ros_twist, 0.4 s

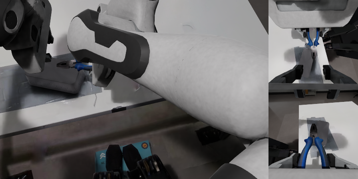R 660 24 157, 8 46 -89, 99 -14 1, 58. L 678 127 224, -3 -16 -99, -98 18 0, 42. Camera 194 9 837, 46 -10 -88, -21 -98 0

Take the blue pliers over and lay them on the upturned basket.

right_twist: {linear: {x: 0.000, y: 0.021, z: -0.001}, angular: {x: 0.00, y: 0.01, z: -0.01}}
right_gripper: {position: 0.018}
left_twist: {linear: {x: -0.006, y: 0.002, z: 0.001}, angular: {x: 0.01, y: 0.01, z: -0.01}}
left_gripper: {position: 0.043}
